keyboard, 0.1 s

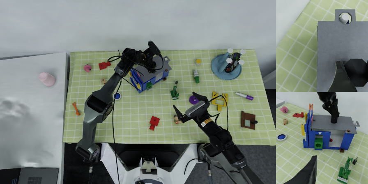R 172 763 219, -46 40 80, 85 -8 53, 100. L 34 829 454, 44 86 27, 53 0 -85, 34. Camera 999, -5 94 33, 100 6 0

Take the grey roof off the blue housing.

L> d1 r15 w4 i1 l1 x12
